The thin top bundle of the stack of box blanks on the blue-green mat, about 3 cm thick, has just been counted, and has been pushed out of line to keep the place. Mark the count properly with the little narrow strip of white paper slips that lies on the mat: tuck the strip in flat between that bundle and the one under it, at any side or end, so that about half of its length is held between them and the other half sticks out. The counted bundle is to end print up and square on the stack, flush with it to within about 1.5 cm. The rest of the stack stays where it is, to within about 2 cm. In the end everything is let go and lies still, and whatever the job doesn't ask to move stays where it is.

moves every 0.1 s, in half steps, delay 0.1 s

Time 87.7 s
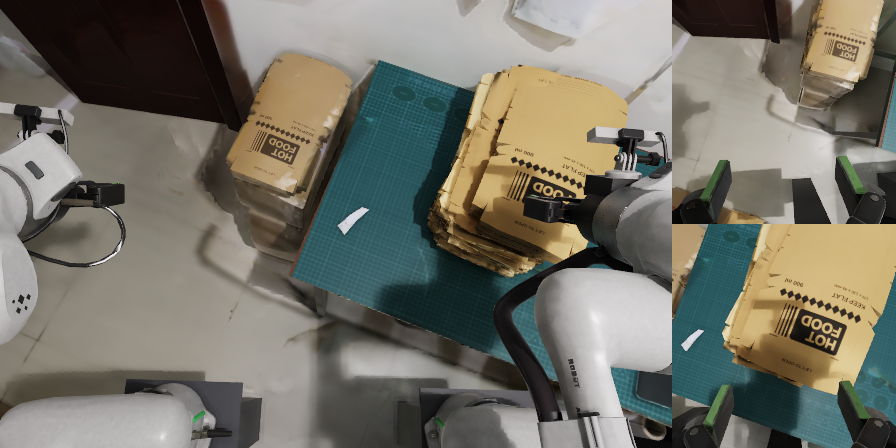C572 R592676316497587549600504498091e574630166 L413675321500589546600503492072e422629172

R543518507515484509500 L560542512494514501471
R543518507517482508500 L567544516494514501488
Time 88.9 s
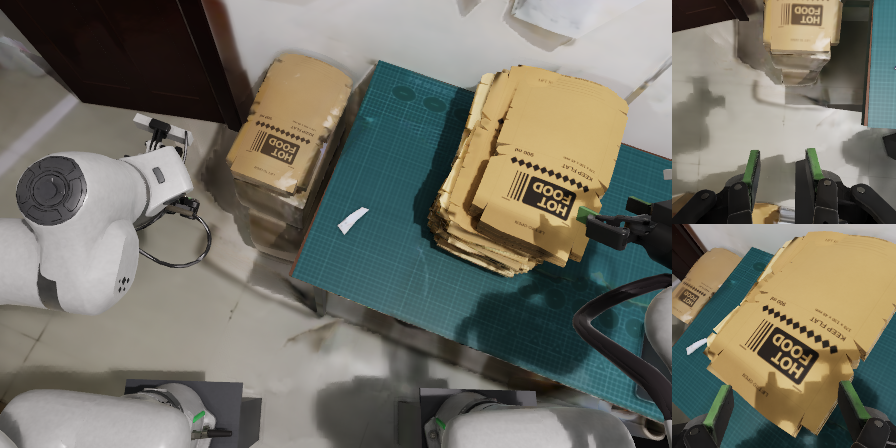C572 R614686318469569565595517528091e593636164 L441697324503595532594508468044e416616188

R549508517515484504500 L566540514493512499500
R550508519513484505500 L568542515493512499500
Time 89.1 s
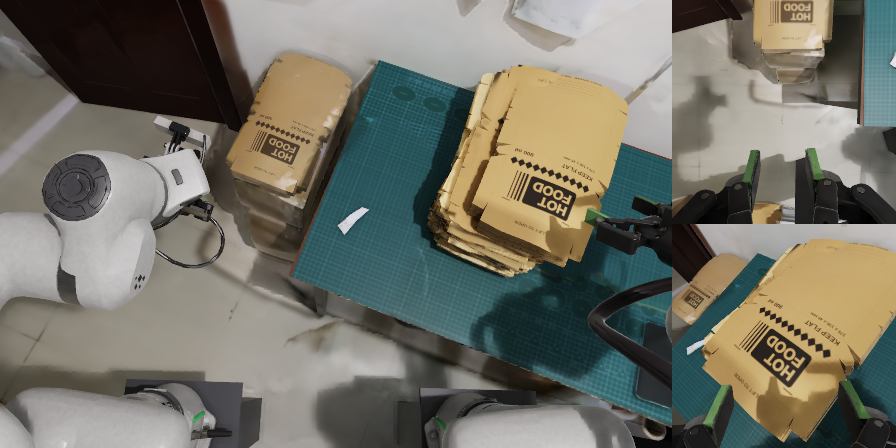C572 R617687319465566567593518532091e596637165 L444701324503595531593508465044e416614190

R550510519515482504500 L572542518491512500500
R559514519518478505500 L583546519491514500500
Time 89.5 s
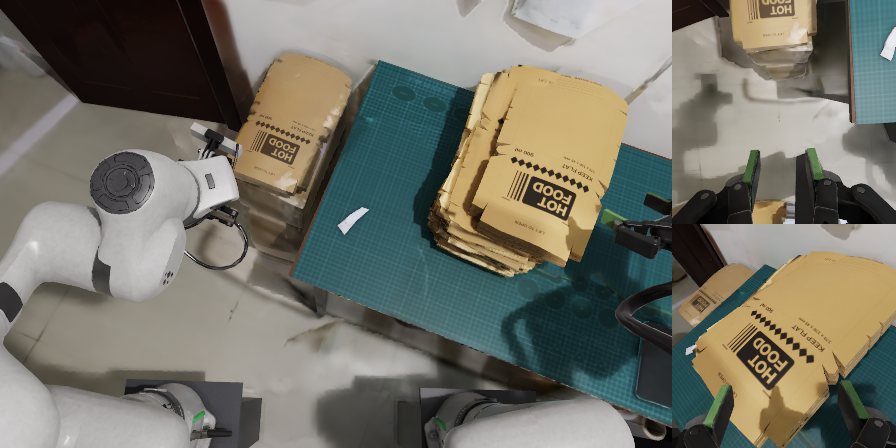C572 R625690320458559569590518540091e606640166 L453708325503596527590509458044e417610199

R542510514514480507500 L576542523490512498500
R544512515519476509500 L585548523488514499500
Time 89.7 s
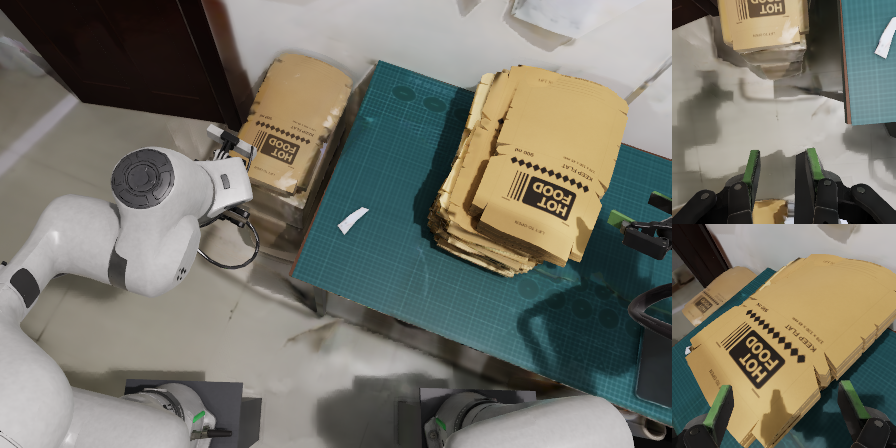C572 R628692321455557569588518543091e610641168 L456711326504597525589508455044e418608204

R532504512515480509500 L571536521491510500500
R529502515518480511500 L573540522491512500500
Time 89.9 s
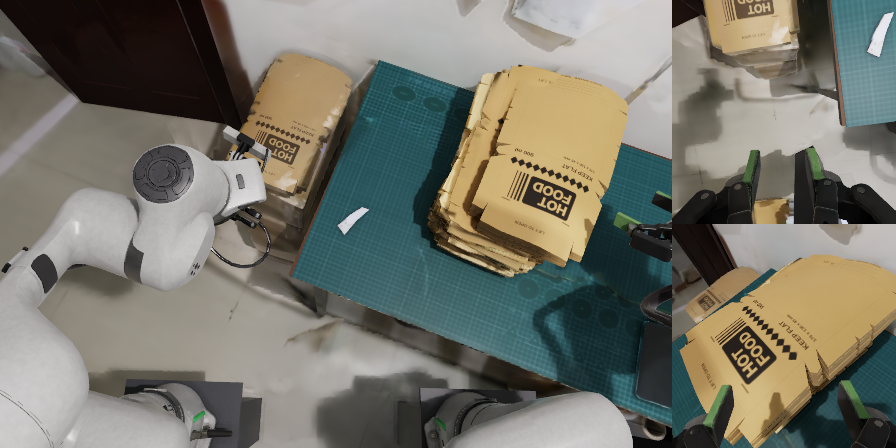C572 R632695322451554568586518548091e615643170 L462715326504598522587508451044e420606210

R524498515523478512500 L576542523491512500500
R529498515526476514500 L585548523489514500500
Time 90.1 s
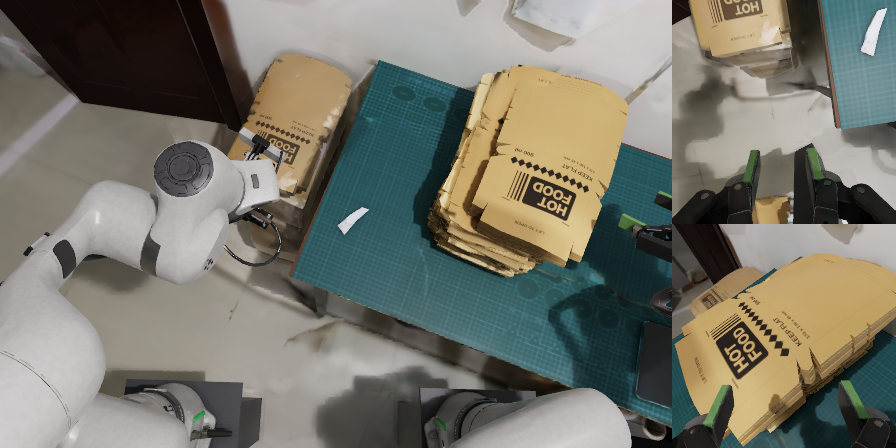C572 R634697322448553567584518552091e619644171 L466718327503598520585508448044e421604216

R519490513524482513500 L570538519491510500500
R519492518527480516500 L573542522491512500500
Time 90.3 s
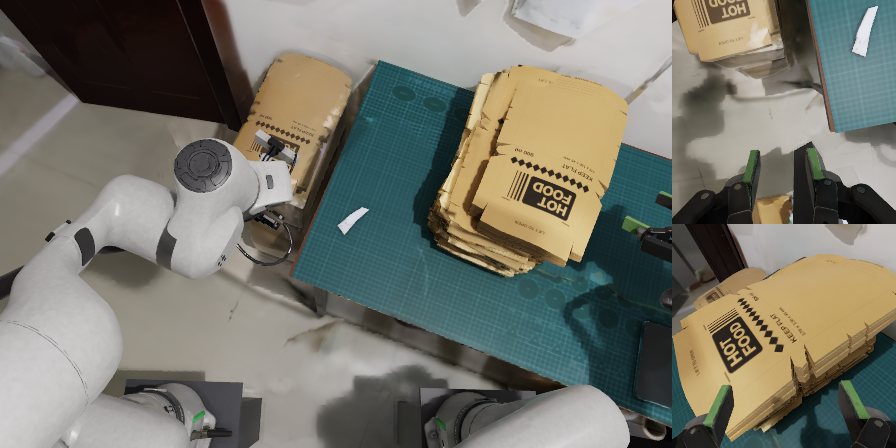C572 R637700323443548566580518557091e623648173 L472722328503599516583506444044e424603223

R518498520528478518500 L574546523491512500500
R522506521531476519500 L583550524492514501500
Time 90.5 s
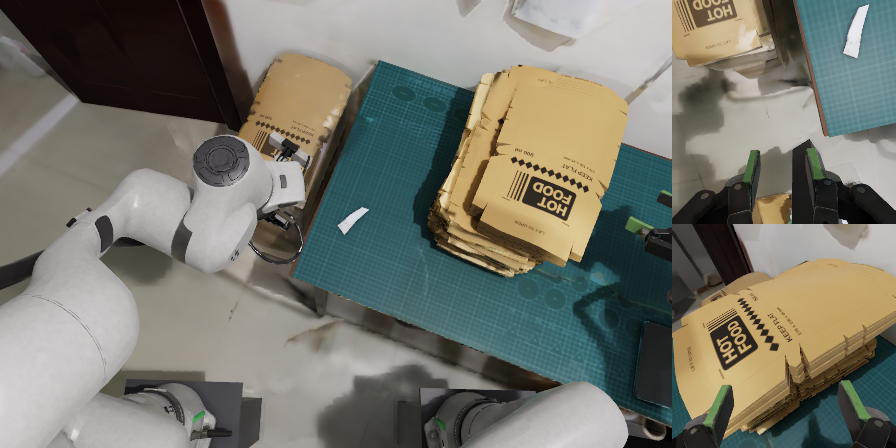C572 R639702324438544565577517561091e627652175 L476726328504599514581505442044e426603228

R518498520525482517500 L566538520494512501500
R515504524527482516500 L568542524493512503500
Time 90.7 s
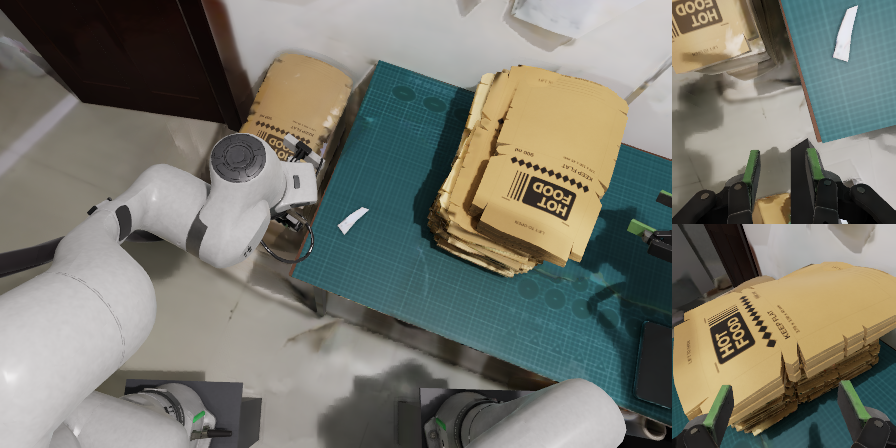C572 R641704325434539564574517565091e631656176 L481729328504599511579504439044e428603234

R512508526527480516500 L571546525493514503500
R513518525530478517500 L578552526491516504500
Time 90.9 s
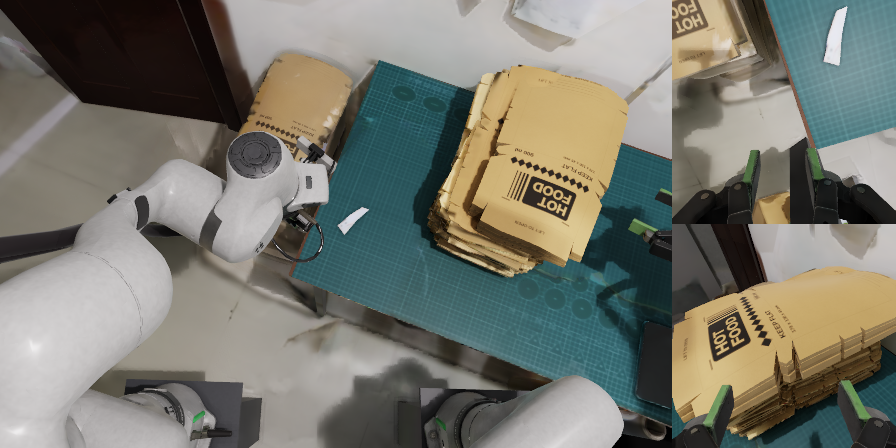C572 R641706325432536563572516568091e634659178 L484732329503599510577504436044e430603238

R513510523524482515500 L565542523495512502500
R509516525527482516500 L568546524493512503500
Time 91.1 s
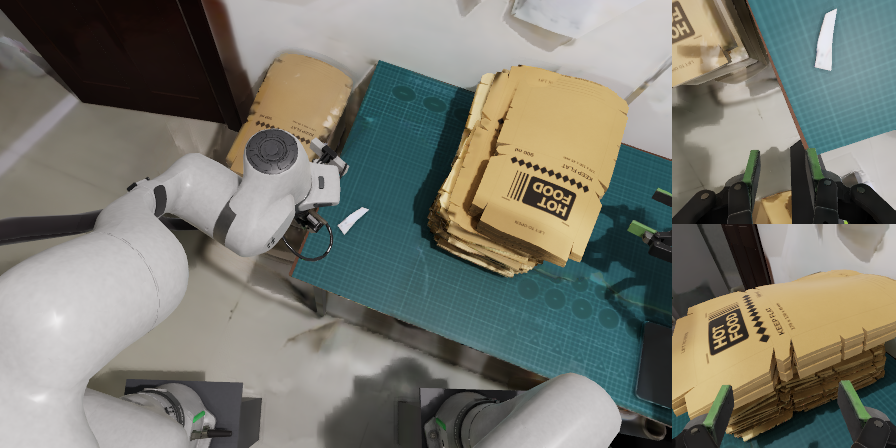C572 R642709326428531561568515572091e638663180 L489735330503600507574503433044e432604244

R503522527529480515500 L571550525493514503500
R502532528529478515500 L577554524493514503500
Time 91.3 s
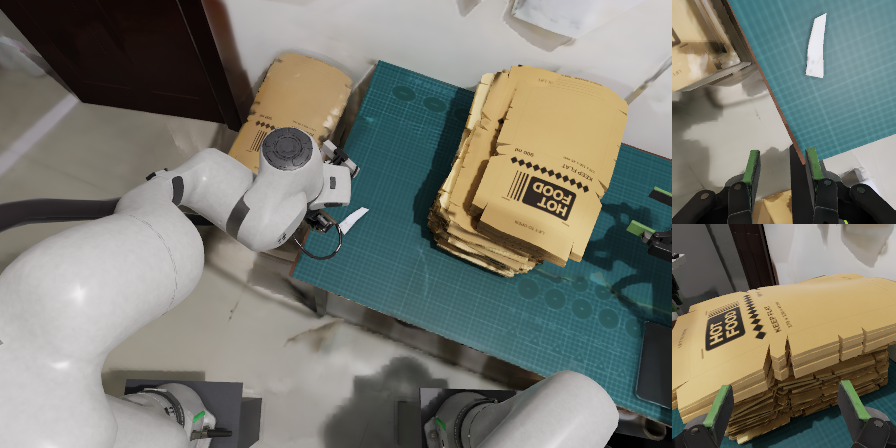C572 R642711328424527560564514575091e641667183 L493739330502600505572502430044e434606250

R501542530530476517500e551598558 L580562525493514503500
R500544533530476517500e548592566 L577568524494512505500
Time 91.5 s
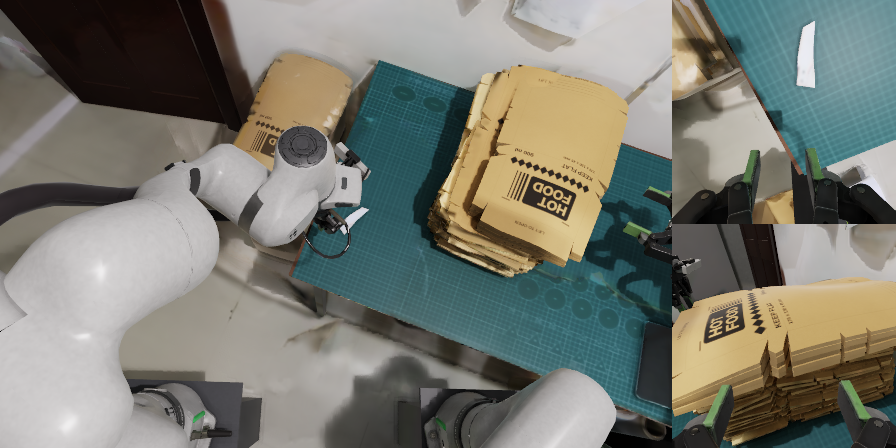C572 R642715329420522556560512580091e644672186 L498743331502600503569501427044e437608256

R500540533530478517500 L570566523494510505500
R502522528524484515500 L553550520495506504500
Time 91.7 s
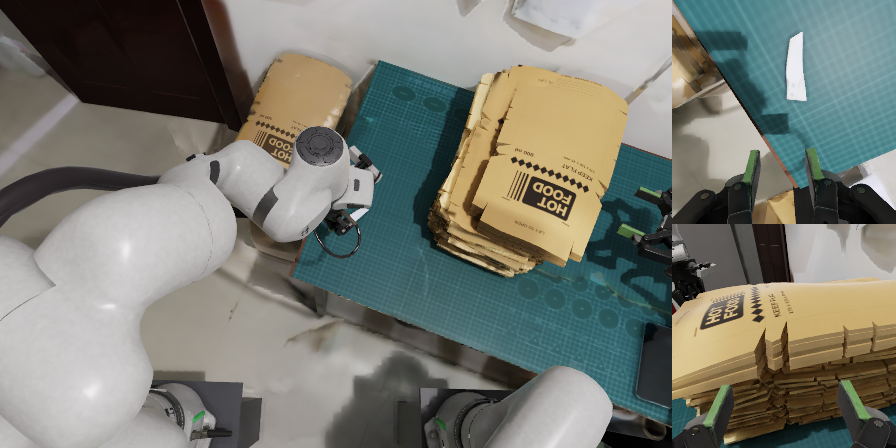C572 R642721330416517552554509584091e647676191 L503748332501600501566500425044e440611262

R503512525523488516500e526544552 L540544519
R503506521522490514500e521530547 L528536518
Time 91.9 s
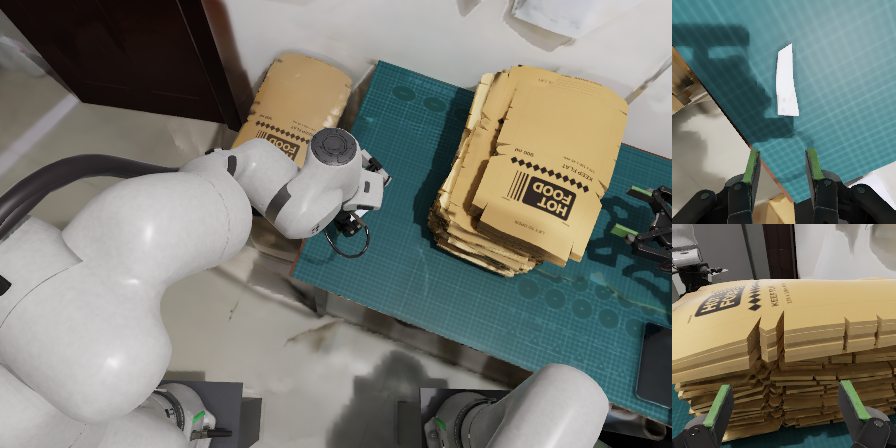C572 R642724332414512549550507586091e649680196 L506753332500600499565499424044e442614267

R503504516519490513500 L522530519
R505502515517490512500 L521526517
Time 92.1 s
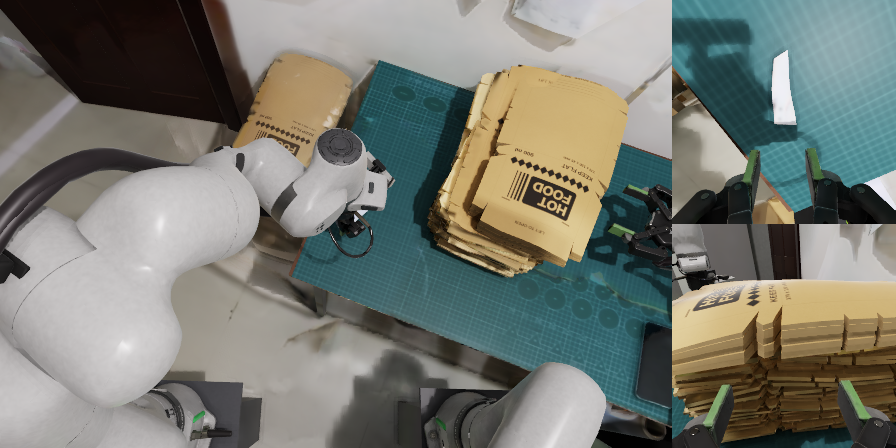C572 R642726333413510548548505587091e650681198 L507755332500600498565499424044e443615269

R503498516514492511500 L519522518
R503494516514494511500e513508538 L516520517
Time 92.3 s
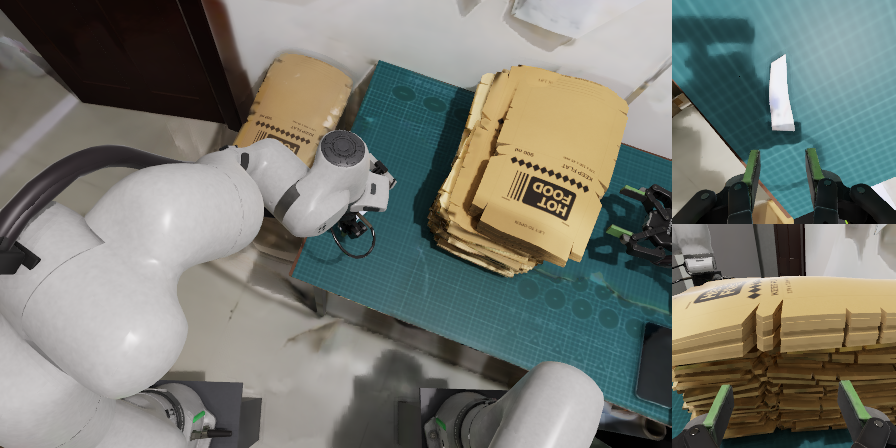C572 R642727333411509545546504589091e651681200 L508757332500600498565498424044e444616270

R503494516515496513500e512504536 L515518518
R502496514514496511500 L515518518
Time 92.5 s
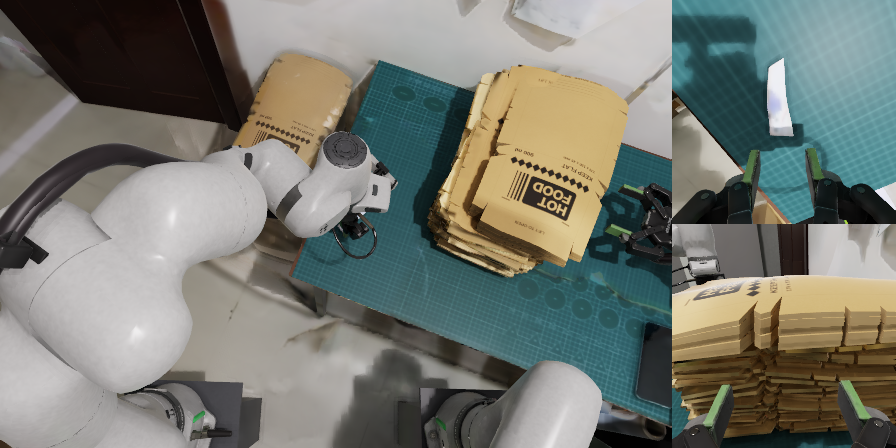C572 R642728334411505545545503589091e652682203 L509758332500600498565498424044e445617271

R503500512512494508500 L515518518
R502494510510496507500 L512514517
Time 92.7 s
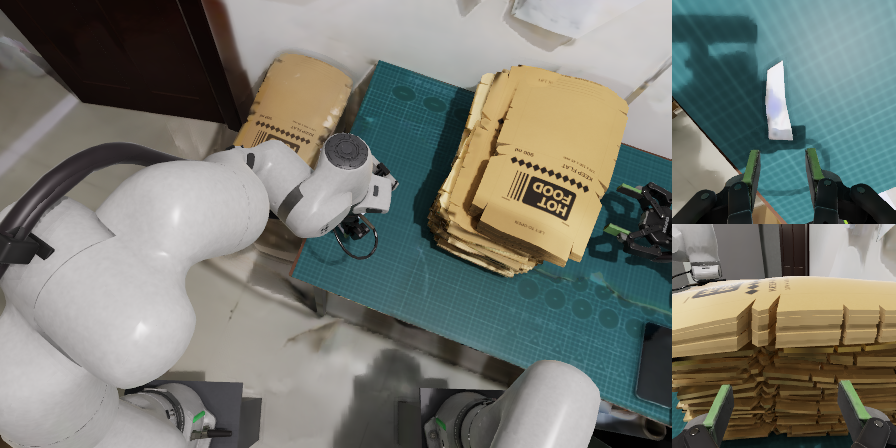C572 R641729334410504544544502590091e653682205 L509759332500600498565498424044e445617272

R503486507509496505500e506492524 L510510517
R503484507507498506500e503492516 L509504516
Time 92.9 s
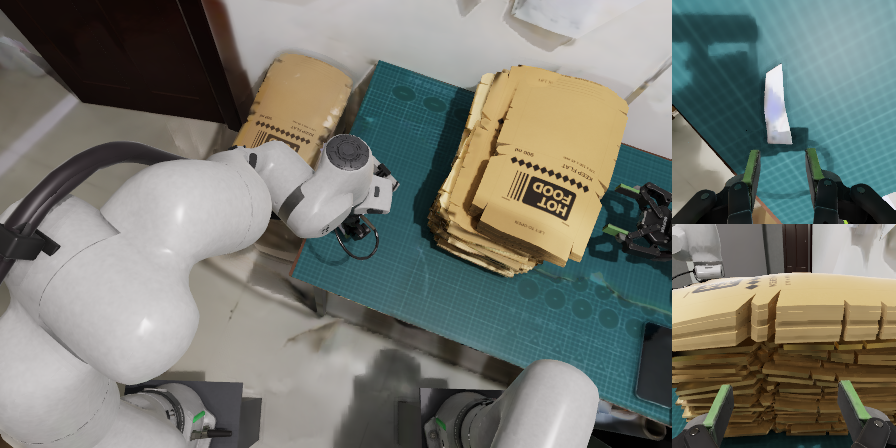C572 R642730335410503543543501590091e653682206 L510760332500600498565498424044e446618273

R502484505507500506500 L507502516
R502486504 L507500515
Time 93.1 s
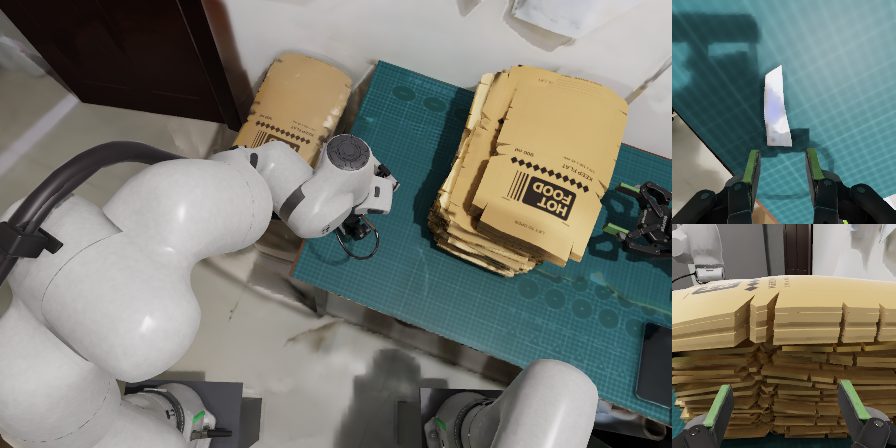C572 R642730335410502543543501590091e653682207 L510760333500600498565498424044e446618273

R501484502 L507500515
R501488502 L506500513
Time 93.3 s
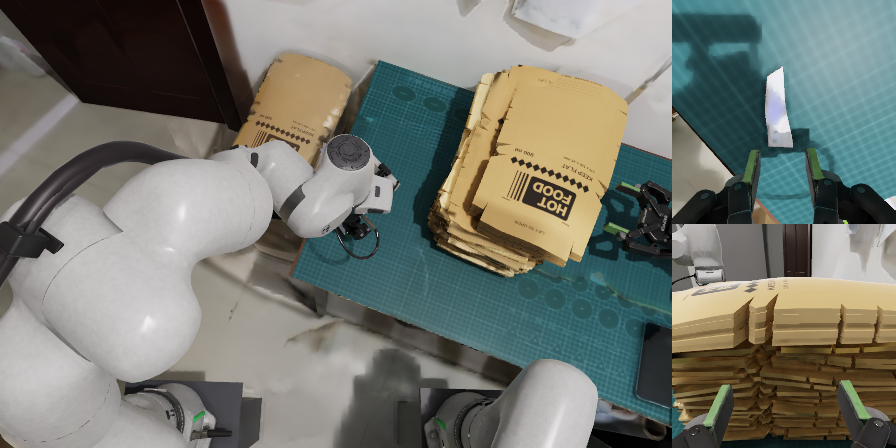C572 R642729335410500543543500590091e653682207 L510760333500600499565499424044e446618273

R500492500 L503502507
L502502504
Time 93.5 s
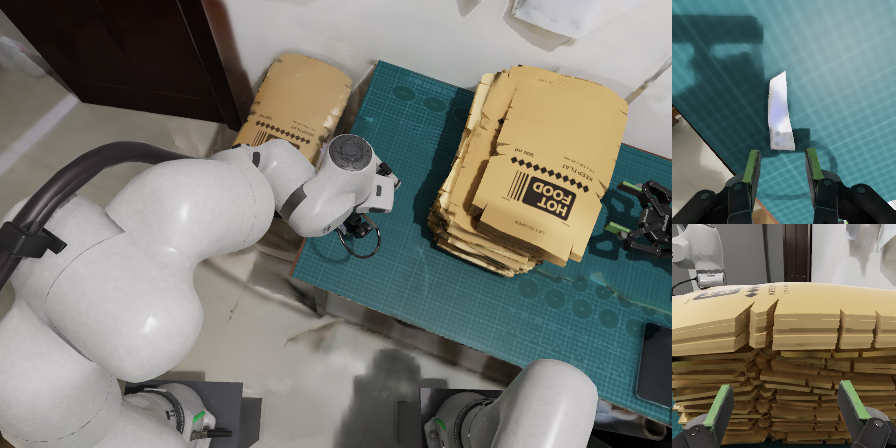C572 R642728335410499543543500590091e653682207 L511760334500600500565500424044e447618273

hold
hold
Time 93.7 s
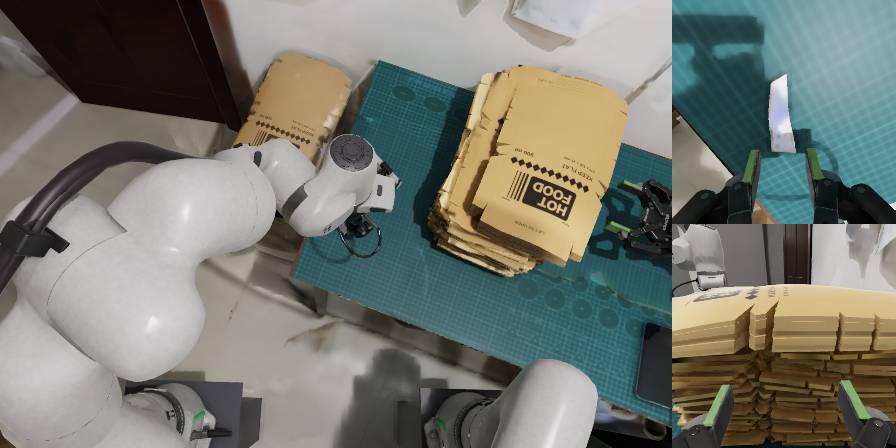C572 R642728335410499543543499590091e653682207 L511761334500600500565500424044e447619273

hold
hold
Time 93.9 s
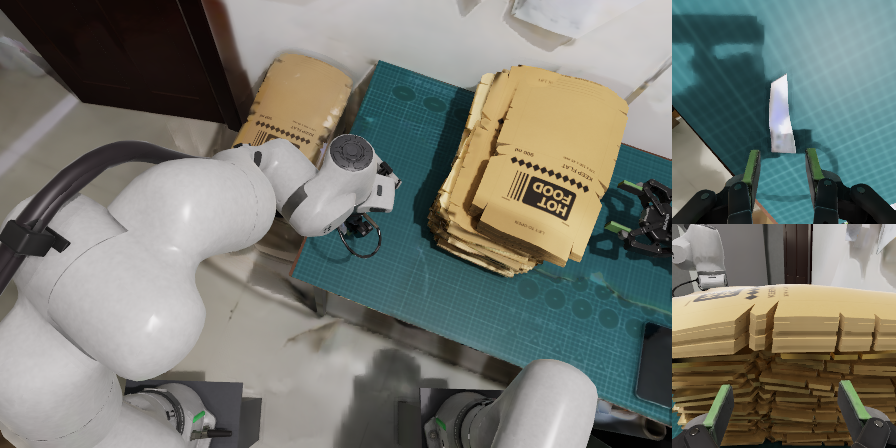C572 R642728335410500543543500590091e653681207 L511761334500600500565500424044e447619273

hold
hold
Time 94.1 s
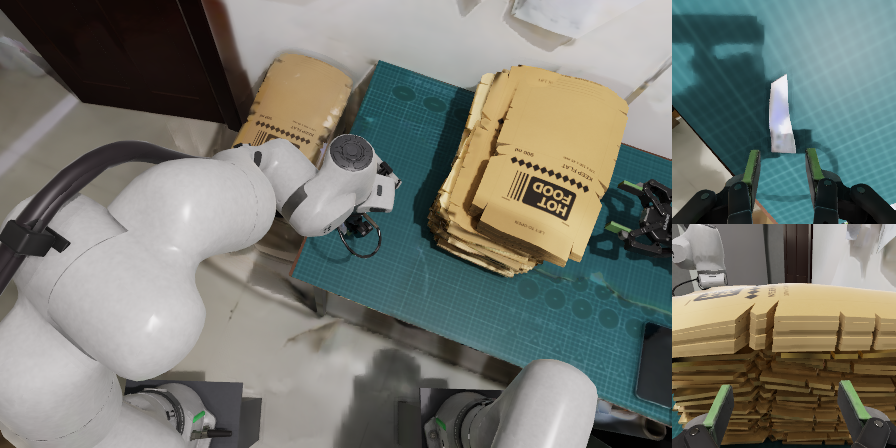C572 R642728335410500543543500590091e653681207 L511761334500600500565500424044e447619273

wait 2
L500504500
L501510502
L501514502
L501518502
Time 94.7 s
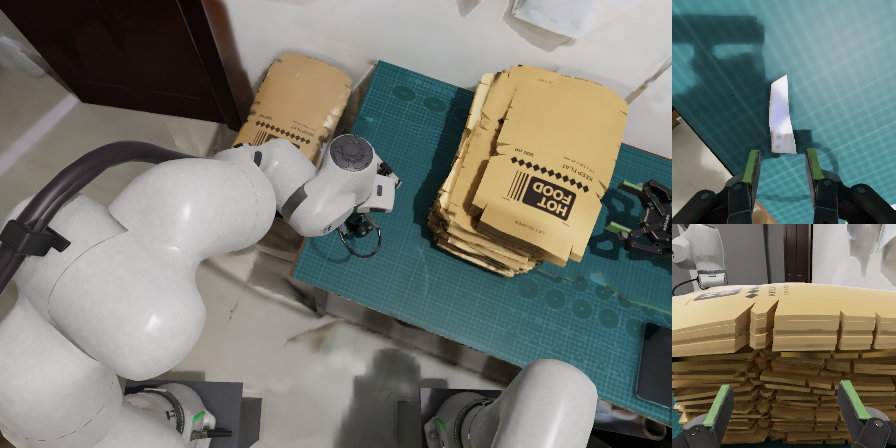C572 R642728335410500543543500590091e653681207 L511761335500600500565500424044e447619274

L501522502
L502520504
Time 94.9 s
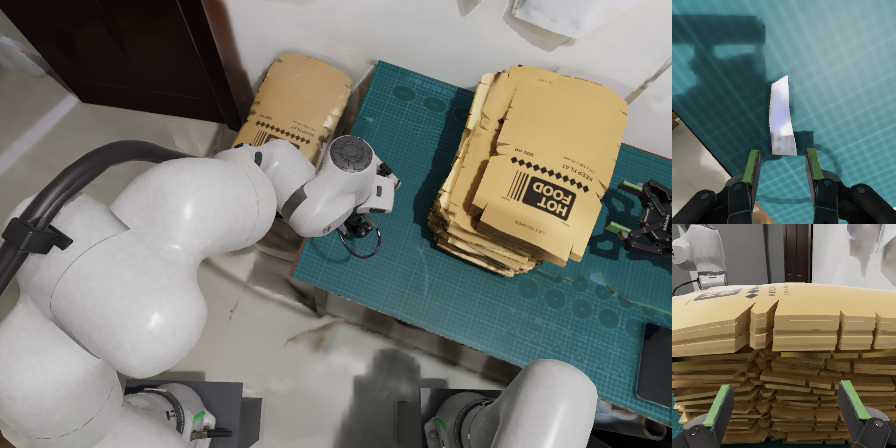C572 R642728335410500543543500590091e653681207 L511762335500600500565500424044e447619274

L503520503
L503520503
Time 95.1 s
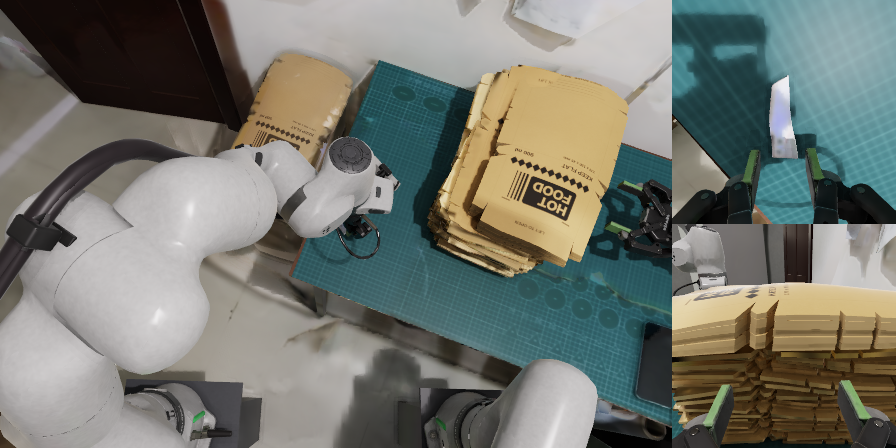C572 R642728335410500543543500590091e653681207 L510764335500600500565500424044e448620275

L503520503
L503518501
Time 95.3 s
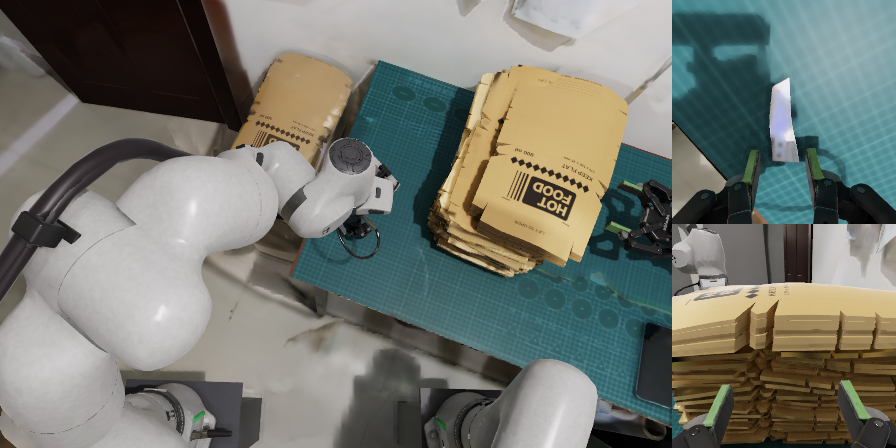C572 R642728335410500543543500590091e653681207 L511765335500600500565500424044e448621276

L503516501
L503514501
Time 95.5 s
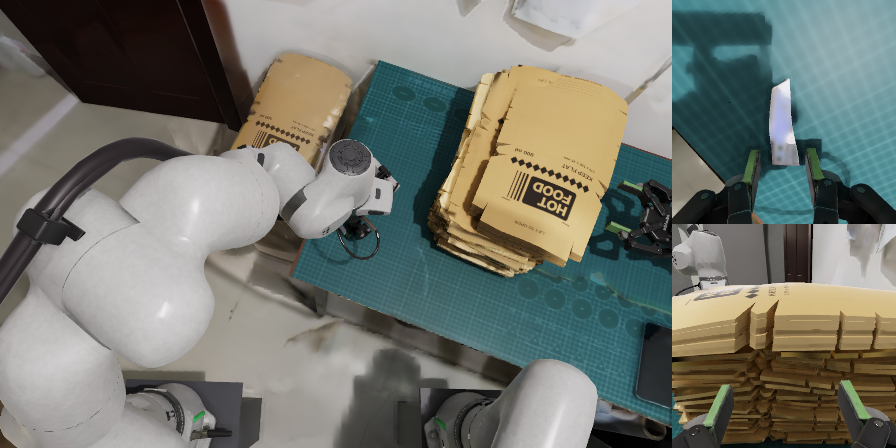C572 R642728335410500543543500590091e653681207 L511766335500600500565500424044e448621276

L503514501
L503512501
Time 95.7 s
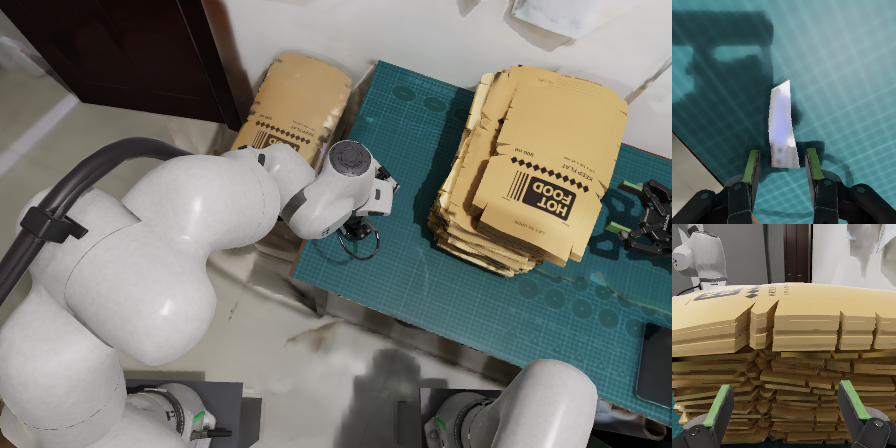C572 R642728335410500543543500590091e653681207 L511767335500600500565500424044e449622277

L503512501
L503512501
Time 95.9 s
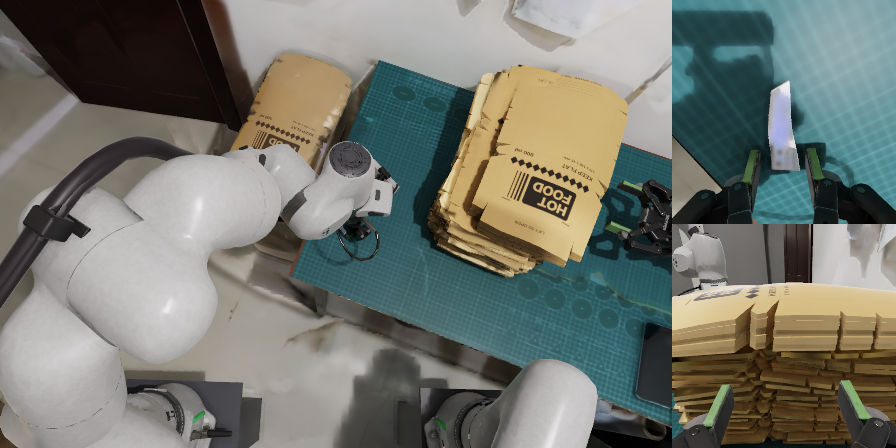C572 R642728335410500543543500590091e653681207 L511768335500600500565500424044e449622277

L503512501
L503514501
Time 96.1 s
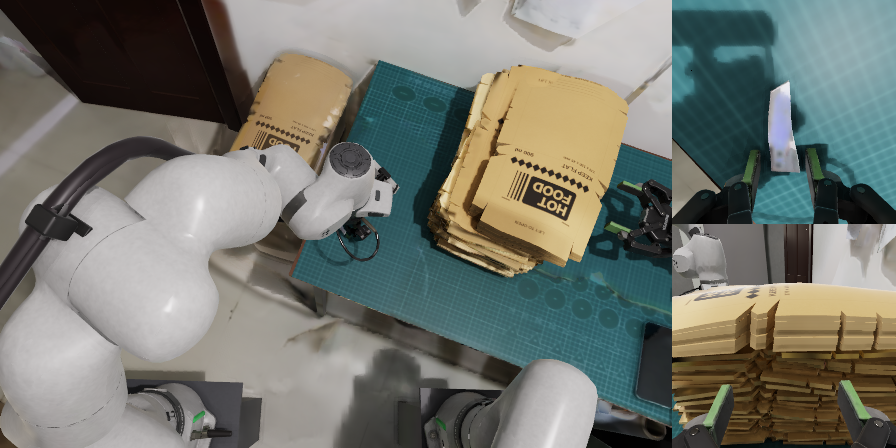C572 R642728335410500543543500590091e653681207 L511768335500600500565501424044e449622277

L503518501
L503520501
L503524501
L500500500
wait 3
L500500500500500500460
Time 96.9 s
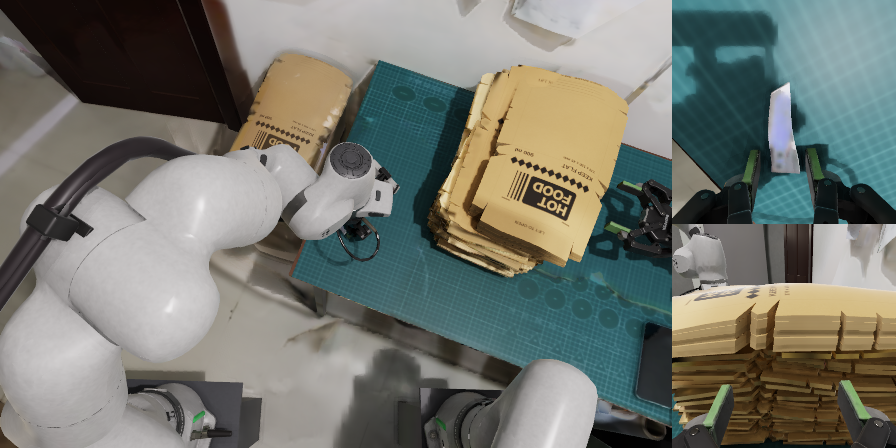C572 R642728335410500543543500590091e653681207 L511768335500600500565501424044e449622277

L500500500500500500460
L500500500500500500460
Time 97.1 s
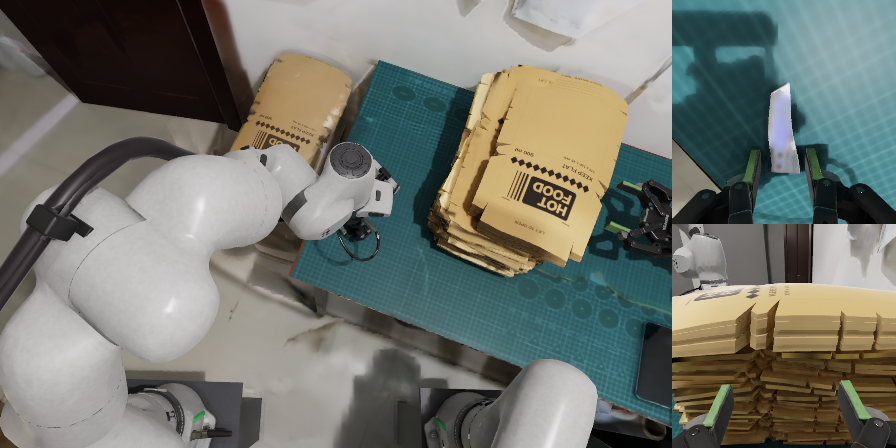C572 R642728335410500543543500590091e653681207 L511767335500600501565501424021e449622277

L496498495498500501474
L496498495498500501484
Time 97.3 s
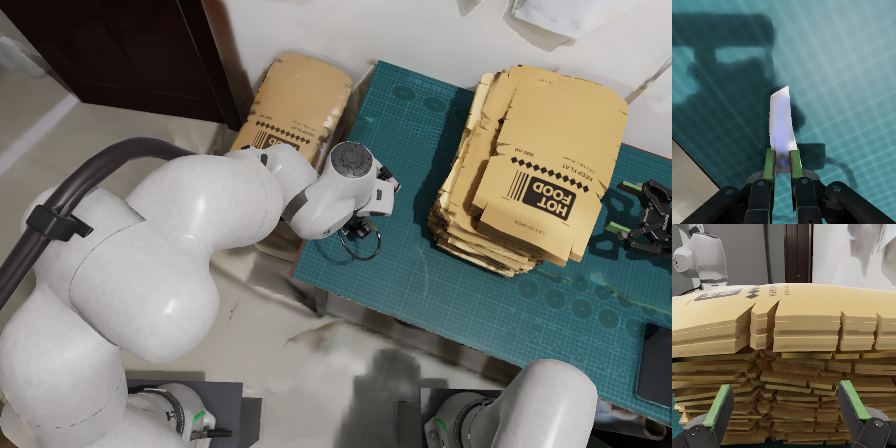C572 R642728335410500543543500590091e653681207 L511767335500600501565501424016e449622277

L496498495498500501484
L496498495498500501484
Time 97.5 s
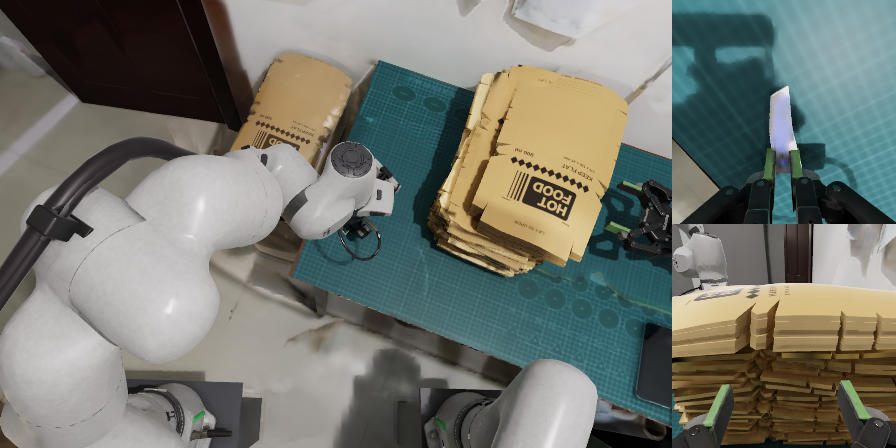C572 R642728335410500543543500590091e653681207 L511767335500600501565501424016e449622277

L496498495
L496498495
L496498495
L496498495
L496498495
L496498495
L497468493
L500440491
L503434492
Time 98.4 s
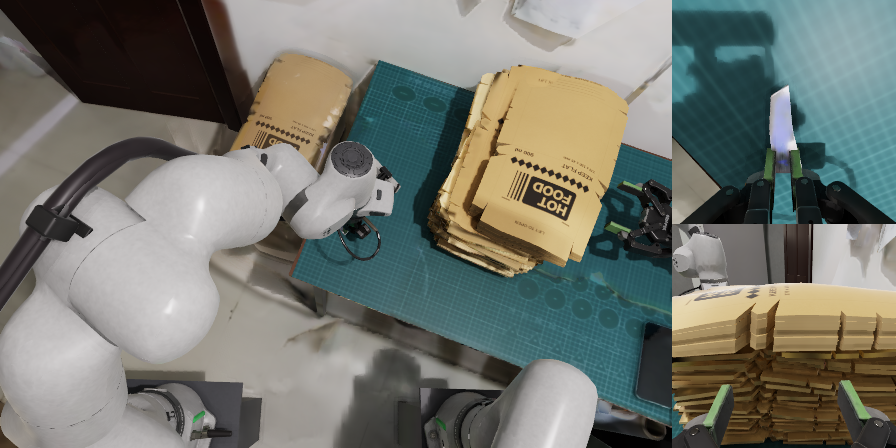C572 R642728335410500543543500590091e653681207 L511765335499600499566500425016e449621276

Re502484510 L513416485502498499490
Re501480513 L521406478501494497490
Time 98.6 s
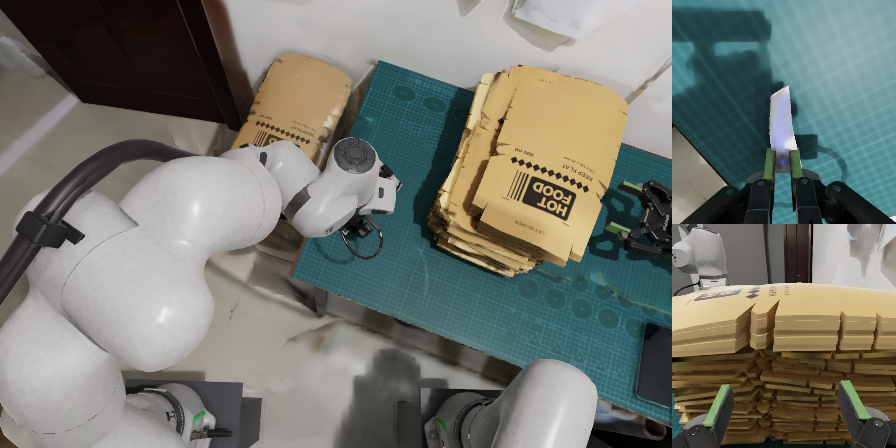C572 R642727335410499543543499590091e653681207 L512760334498600499566501425016e448619273

L520416476501492497490
R499508498 L528418465503486497490
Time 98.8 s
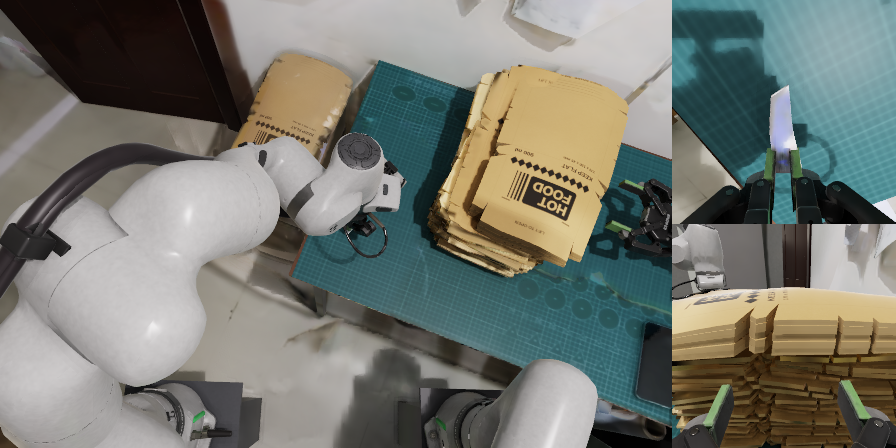C572 R642727335410497544544499590091e653681207 L514756333499600499567500426016e447617271

R499508498496498495500 L534422458504480498490
R500506500496496495500 L540422449502476499490
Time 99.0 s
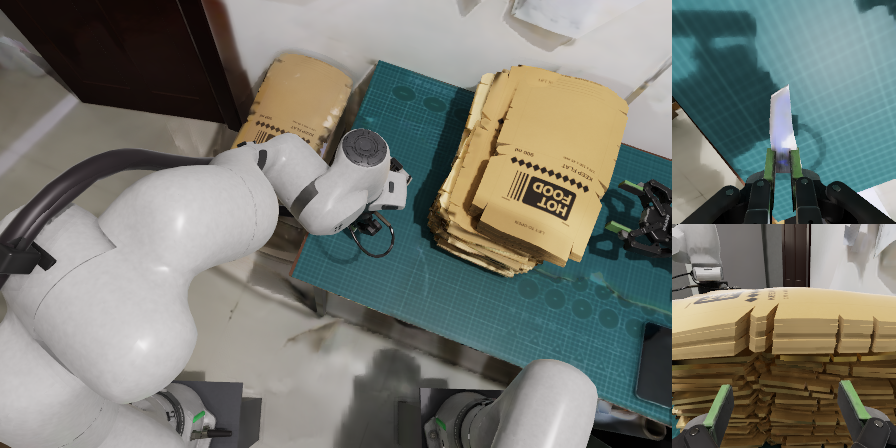C572 R642727335410497544544499590091e653681207 L516750331499600499570500429016e446615268

R485504507496496495500 L547420444502474499490
R472502515 L549418443502474499490
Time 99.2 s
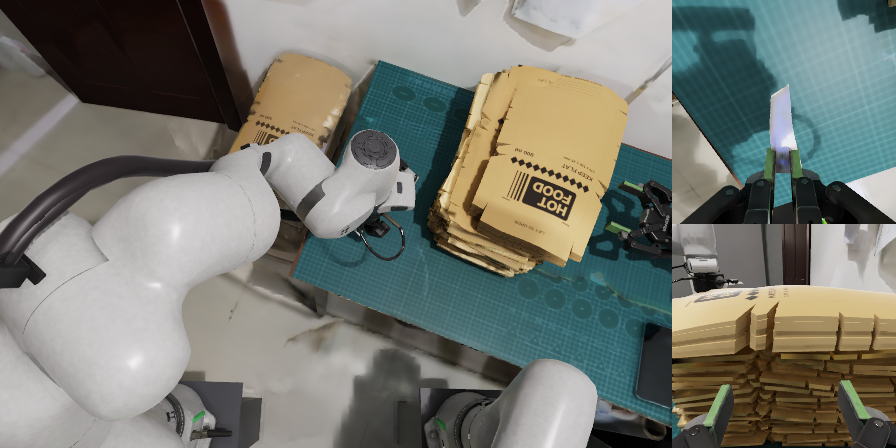C572 R642728335410499543543500590091e653680208 L520746327499600499574500433016e446613264

R461502520 L550418446504474498490
R455502522 L556422448503472497490
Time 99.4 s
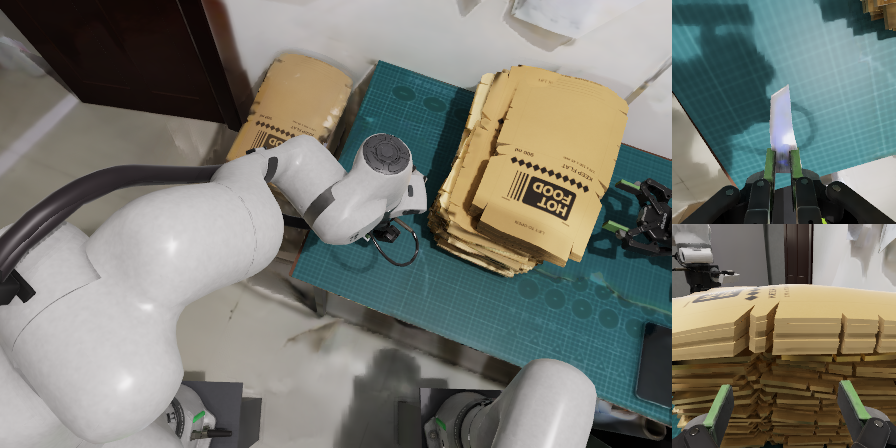C572 R639728337409500542542500591091e654678209 L523741323498600499578501438016e445612261

R453502521 L561426450503472497490
R454500521 L563432454501474497490
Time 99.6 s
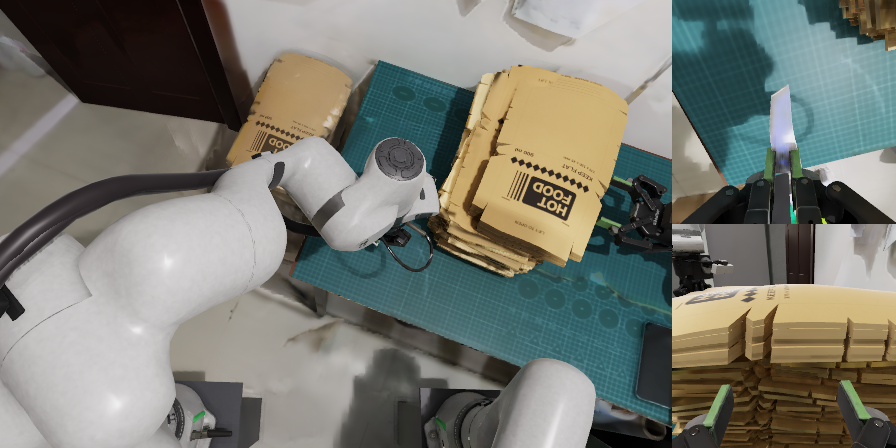C572 R635728338409501542542500591091e654678210 L527736319499600500582501443016e445611258

R460500518 L567438454501476497490
R464498518 L574442455501480497490
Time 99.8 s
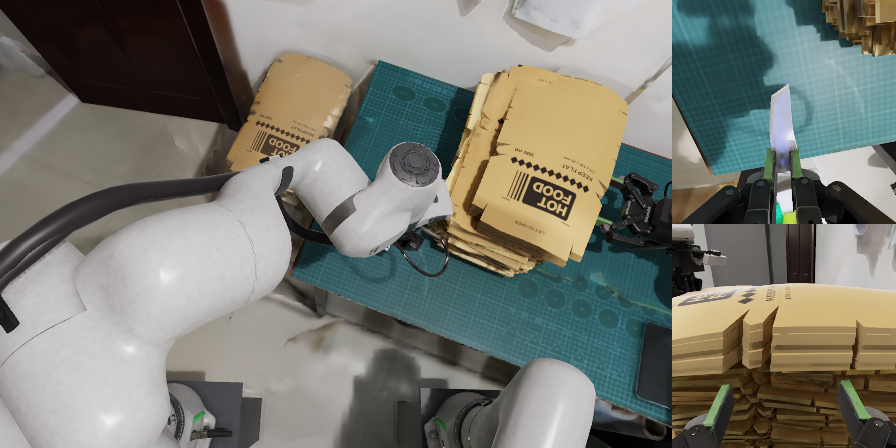C572 R632728340409500542542501591091e654677210 L532732315499600500586501448016e446610256

R471496518 L573450458501482497490
R480490514 L578456458501488497490
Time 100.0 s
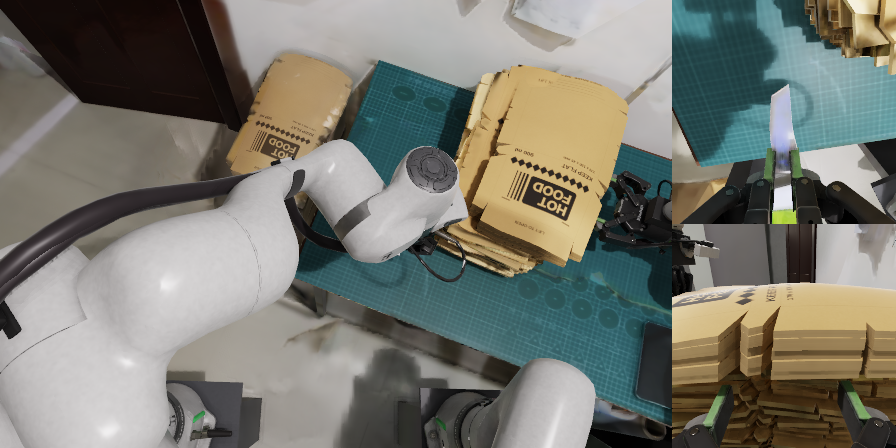C572 R629729341409500542542501591091e654677210 L538727311499600500588501453016e447610254

R486484513 L585462459501492497490
R492482510 L583470465
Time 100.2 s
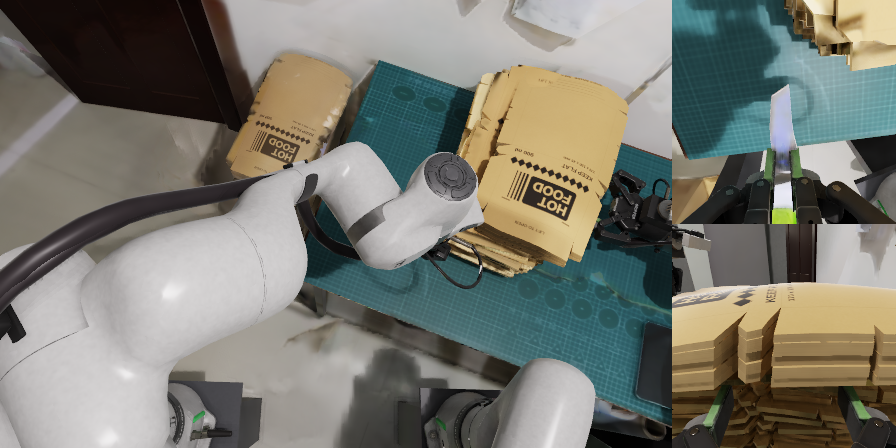C572 R627729341409500542542501591091e654677210 L543724307499600500589501454016e447610253

R495472509 L591480468
R499466507e498482495 L597492471
